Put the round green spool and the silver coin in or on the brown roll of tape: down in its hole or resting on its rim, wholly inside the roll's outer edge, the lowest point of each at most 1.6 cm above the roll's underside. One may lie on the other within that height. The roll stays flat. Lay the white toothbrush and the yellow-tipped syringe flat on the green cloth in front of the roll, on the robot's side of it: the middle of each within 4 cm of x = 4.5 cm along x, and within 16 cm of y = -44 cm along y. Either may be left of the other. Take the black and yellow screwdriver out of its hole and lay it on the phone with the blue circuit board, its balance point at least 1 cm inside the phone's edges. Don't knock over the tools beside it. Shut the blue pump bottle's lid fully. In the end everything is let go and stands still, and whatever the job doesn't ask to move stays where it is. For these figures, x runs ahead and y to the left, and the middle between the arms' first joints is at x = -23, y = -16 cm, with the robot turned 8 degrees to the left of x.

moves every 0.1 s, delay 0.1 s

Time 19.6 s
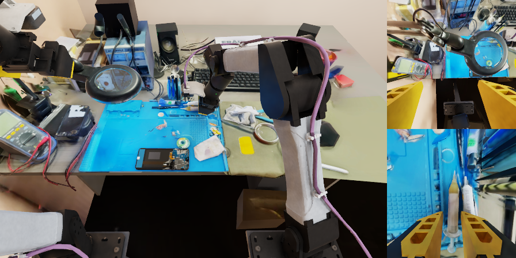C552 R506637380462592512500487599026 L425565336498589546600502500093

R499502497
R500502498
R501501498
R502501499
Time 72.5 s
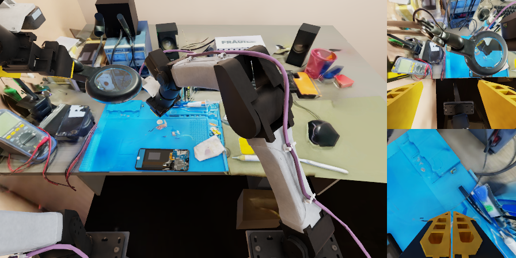C552 R467633373461588528560501580000 L425565336498589546600502500093

hold
R503503492498501498516
R505504484497502497516
R507504479496503496524
R506501476497504496514
R502497483498504498508
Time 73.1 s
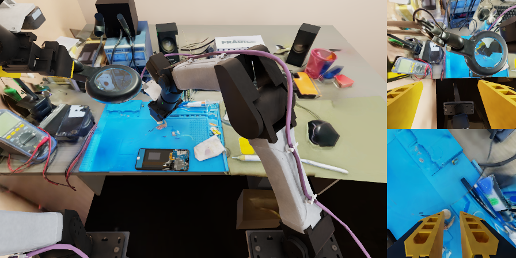C552 R469635370464589527560501580025 L425565336498589546600502500093

R501497489499503499500
R500498496499503500500
R501500497499503500500
R500500498499503500500
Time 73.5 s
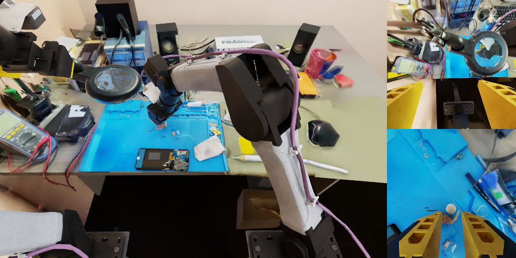C552 R469634367465590527561500579029 L425565336498589546600502500093

R500500497499503500500
R499498498
R499499498
R499498498
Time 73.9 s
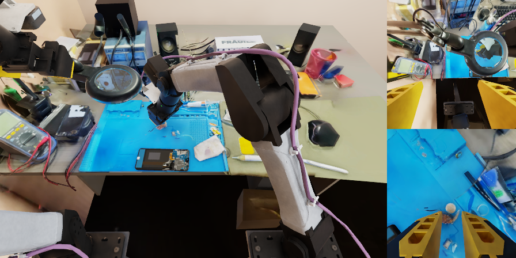C552 R470635367466590527563500578029 L425565336498589546600502500093

hold
hold
hold
hold
